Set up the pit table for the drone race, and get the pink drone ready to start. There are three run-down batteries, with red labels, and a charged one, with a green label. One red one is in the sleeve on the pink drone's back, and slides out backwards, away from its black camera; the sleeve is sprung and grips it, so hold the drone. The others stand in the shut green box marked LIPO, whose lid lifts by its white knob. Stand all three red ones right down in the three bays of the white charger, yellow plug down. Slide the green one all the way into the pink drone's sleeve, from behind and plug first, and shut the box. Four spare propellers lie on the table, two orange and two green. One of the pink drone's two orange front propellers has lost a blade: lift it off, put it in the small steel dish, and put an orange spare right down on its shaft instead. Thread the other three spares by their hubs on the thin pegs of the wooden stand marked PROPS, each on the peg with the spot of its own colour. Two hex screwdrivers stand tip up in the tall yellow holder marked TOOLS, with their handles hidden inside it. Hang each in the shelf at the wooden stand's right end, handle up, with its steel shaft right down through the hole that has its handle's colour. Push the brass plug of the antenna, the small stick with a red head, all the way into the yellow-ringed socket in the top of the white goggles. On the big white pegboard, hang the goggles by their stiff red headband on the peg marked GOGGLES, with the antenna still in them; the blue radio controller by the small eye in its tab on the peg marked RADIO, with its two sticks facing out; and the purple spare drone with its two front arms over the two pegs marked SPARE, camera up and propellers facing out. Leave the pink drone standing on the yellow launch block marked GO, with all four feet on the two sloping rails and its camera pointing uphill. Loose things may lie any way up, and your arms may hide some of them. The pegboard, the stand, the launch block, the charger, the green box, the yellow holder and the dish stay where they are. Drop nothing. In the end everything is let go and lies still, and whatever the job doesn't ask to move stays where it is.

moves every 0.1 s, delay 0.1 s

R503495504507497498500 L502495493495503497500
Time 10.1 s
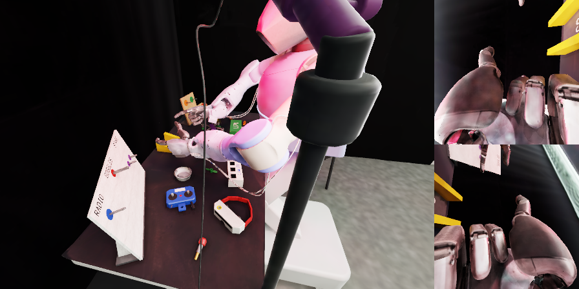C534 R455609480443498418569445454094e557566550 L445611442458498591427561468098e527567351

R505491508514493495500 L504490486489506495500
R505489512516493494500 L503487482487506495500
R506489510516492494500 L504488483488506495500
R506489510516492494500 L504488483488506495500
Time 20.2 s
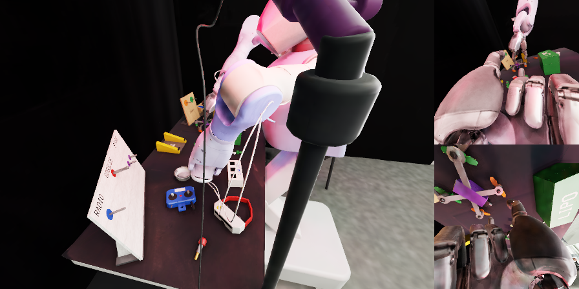C534 R492630509497598518596498527055e549515544 L492611431513456589539584537052e517538355

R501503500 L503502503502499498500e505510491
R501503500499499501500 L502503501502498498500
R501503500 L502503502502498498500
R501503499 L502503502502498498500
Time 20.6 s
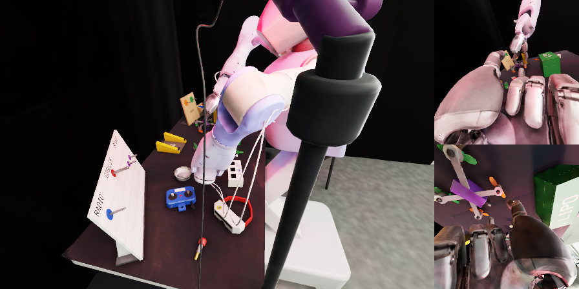C534 R492631509496598517596499528055e549516544 L493612431509453588541582540052e518540353

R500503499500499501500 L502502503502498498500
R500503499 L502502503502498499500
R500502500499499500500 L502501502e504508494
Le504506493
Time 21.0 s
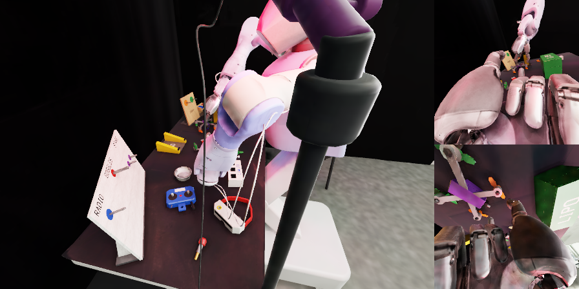C534 R492632509496599516596499530055e549517544 L494613432507451587540581543052e519542353

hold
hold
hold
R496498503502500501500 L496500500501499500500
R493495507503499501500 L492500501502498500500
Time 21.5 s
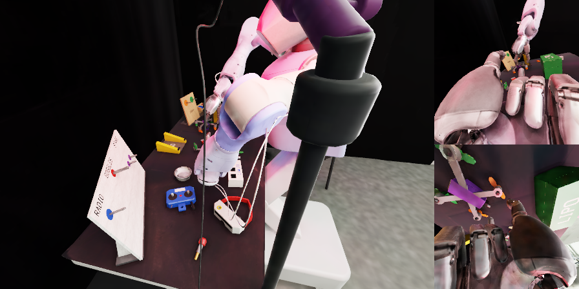C534 R491632509495598518595500530055e549516544 L493613432506450586540580544052e519543352

R492493510504499501500 L491499502503498501500
R492494510504499501500 L492499501502498501500
R493494509503499501500 L492499501502497501500e504507496
R494495508503499501500 L492498501502497501500e504508495
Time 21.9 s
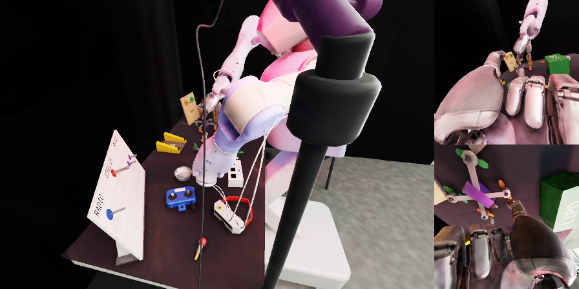C534 R489629513493597522595500531055e549515543 L489612433504447585537580548052e519545352

R494496507503500501500 L493499500
R496497505 L495499501501499501500
R496500505502500500500 L496500501501499501500
R496503505503499500500 L495500500501498500500
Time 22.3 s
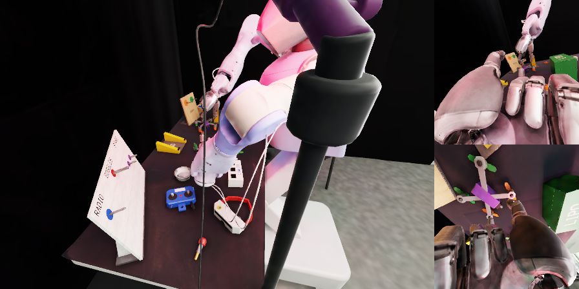C534 R486628515492597525595500531055e549514542 L487612433503446584536579549052e520547351

R497504504 L495499501e503506496
R497503504502500501500 L496499501501499501500e504506496
R497503504 L496500499
R497503504 L496499500501499500500
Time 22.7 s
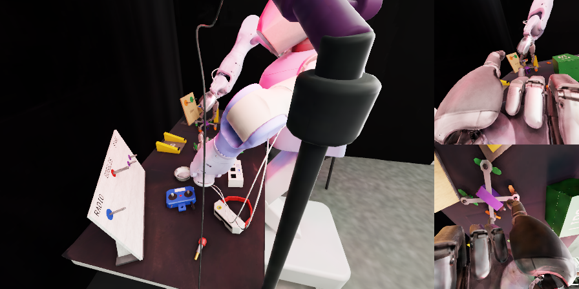C534 R485630517491596528595500532055e548515542 L485612433502445584534579551052e521549351

R497503503501499500500 L497499501501499500500
R498502502 L498500501
R498502502501500500500 L497500500501499501500
R498502502501500501500 L497499500
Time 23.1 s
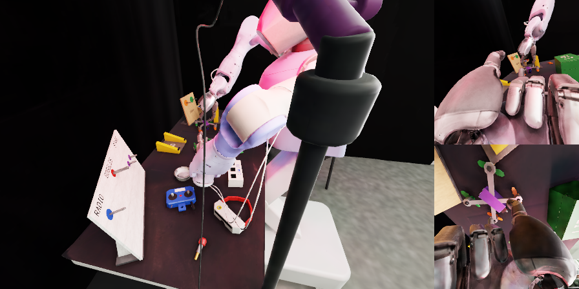C534 R484631518490595529594500533055e547516541 L484612433501444583533579552052e521549351

R498502503 L497499501e503505496
R498502503501499500500 L497499501501499500500e504505496
R498502502 L498501499
R498502502501500500500 L497500500
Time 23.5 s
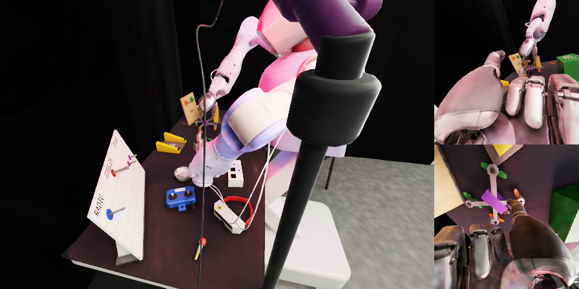C534 R483632519490595530594500533055e546517541 L483612433500444583533578553052e521551350

R498502502 L497499500501499501500
R497502502501500501500 L498499500
R497502502 L498500501
R499501501 L498500501
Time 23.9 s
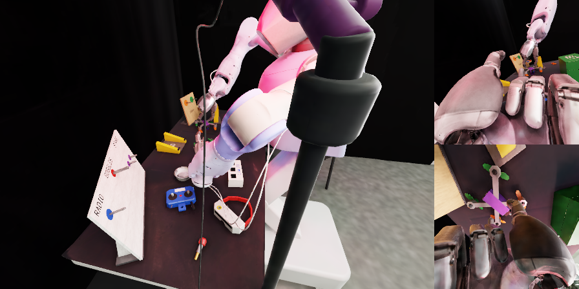C534 R482632520489594531594500533055e546517540 L482611434500443582532578554052e521551351

hold
Le503502497
Le503502497
hold
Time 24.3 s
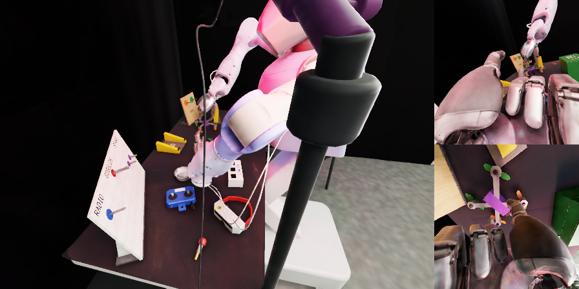C534 R482633520489594531594500533055e545517540 L482611434500443582532578554052e521552351

hold
hold
hold
hold
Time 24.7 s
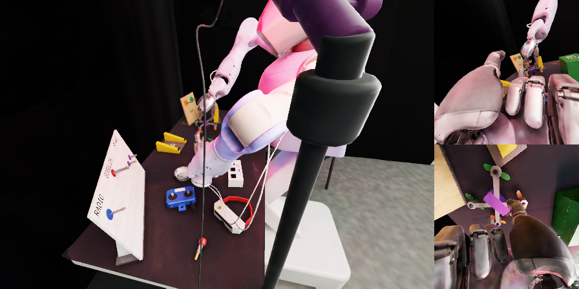C534 R482633520489594531594500533055e545518540 L482611434500443582532578554052e522552350

hold
R499506502501500500500
R498512503
R498514502
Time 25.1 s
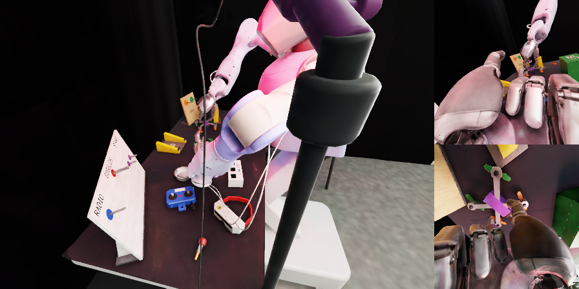C534 R482636521489594532594500533055e544519540 L482611434500443582532578554052e522552350

R498509501
R499508502
R499510502
R499509502
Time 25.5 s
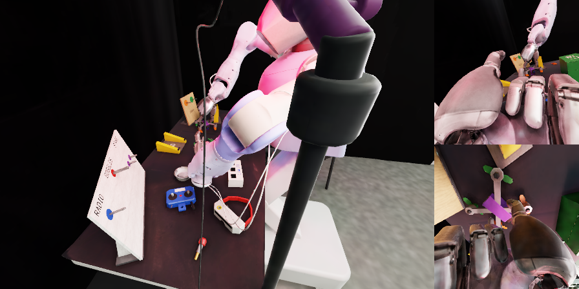C534 R481640522489594532594500533055e543522540 L482611434500443582532578554052e522552350

R499505501
R499504500
R500502500500500500482
R500500500500500500482
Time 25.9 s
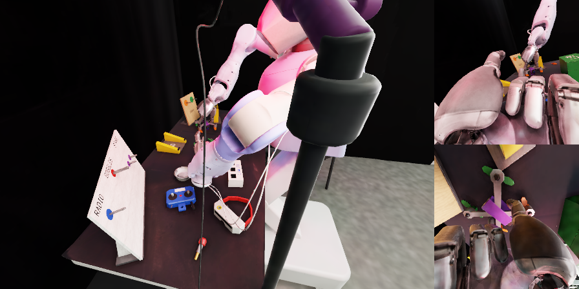C534 R481641522489594532594500533044e542524539 L482611434500443582532578554052e522552350

R500500500500500500494
hold
hold
hold
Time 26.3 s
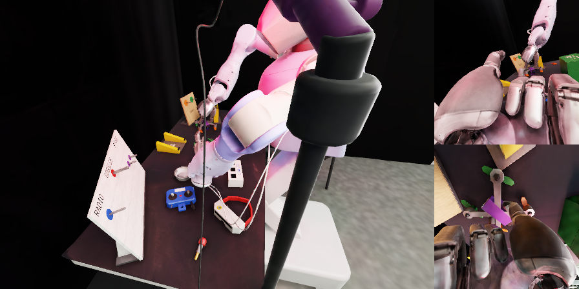C534 R481641522489594532594500533036e542524539 L482611434500443582532578554052e522552350

hold
R500500500500500500484
R500500500500500500484
R500500500500500500495
R500500500500500500495
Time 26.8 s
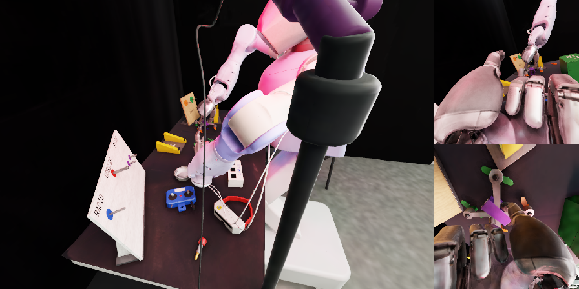C534 R481641522489594532594500533028e543523540 L482611434500443582532578554052e522552350

R500500500500500500495
R500490500500500500505
R500480500
R499476500
R500477500
R500487501
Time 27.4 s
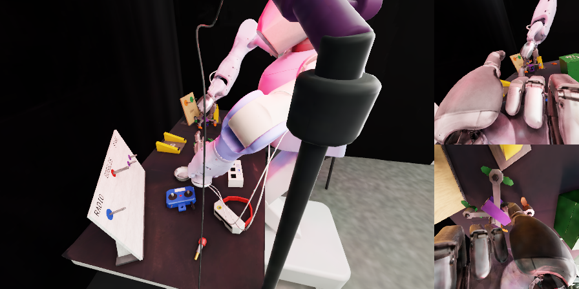C534 R481631522489594532594500533028e545518540 L482611434500443582532578554052e522552350

R500497501
hold
hold
R503488482495495502500
R505475463491491504500
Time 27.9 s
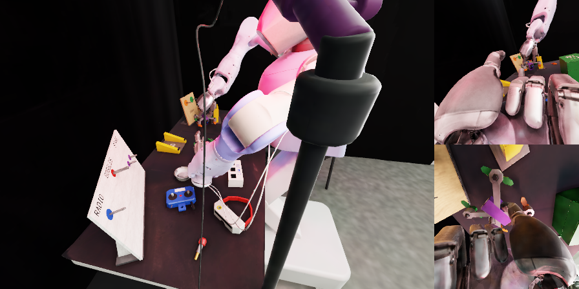C534 R482629519487595529593502536028e547515541 L482611434500443582532578554052e522552350

R503470456489490506500
R504471456489490506500
R504471457489490505500
R504470457489489505500
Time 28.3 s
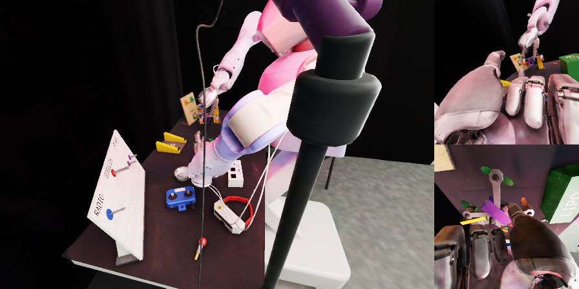C534 R484615498476597508585517550028e552510543 L482611434500443582532578554052e522552350

R504470457488489506500
R504471457488490506500
R505471457489490505500
R505471456489489506500
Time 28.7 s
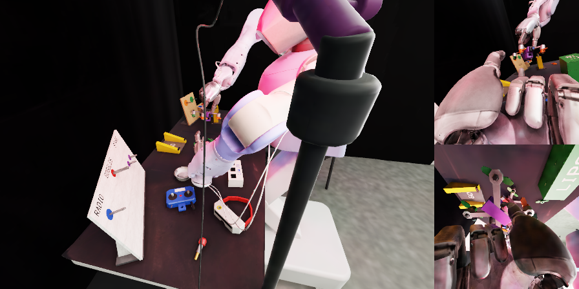C534 R486603479468594487574533558028e554509544 L482611434500443582532578554052e522552350

R502482469491492505500
R501492483494495502500
R501495487496496502500
R500494487495496502500
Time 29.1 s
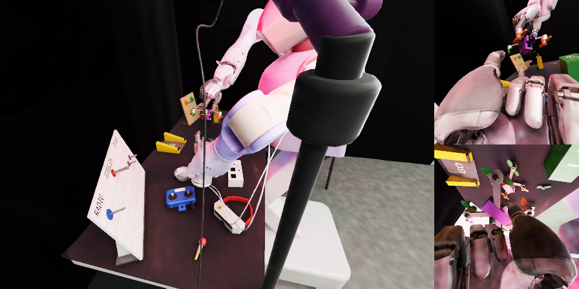C534 R486599472466591477568541560028e553509544 L482611434500443582532578554052e522552350

R500494486495496502500
R500495489496496502500
R500497489495495503500
R500499487494495503500
